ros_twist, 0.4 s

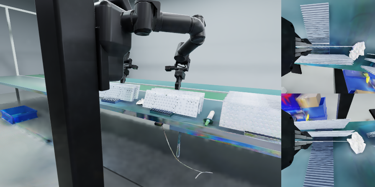R 399 -273 131, -42 1 -91, 91 -3 -42, 10. L 426 260 132, -40 -4 -92, -91 -8 40, 10. Camera -649 -621 321, 83 52 -21, 54 -84 0

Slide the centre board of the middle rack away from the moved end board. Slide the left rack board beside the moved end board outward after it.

right_twist: {linear: {x: -0.034, y: 0.002, z: 0.013}, angular: {x: -0.01, y: 0.10, z: 0.00}}
right_gripper: {position: 0.009}
left_twist: {linear: {x: -0.044, y: -0.002, z: 0.011}, angular: {x: -0.01, y: 0.11, z: -0.01}}
left_gripper: {position: 0.010}
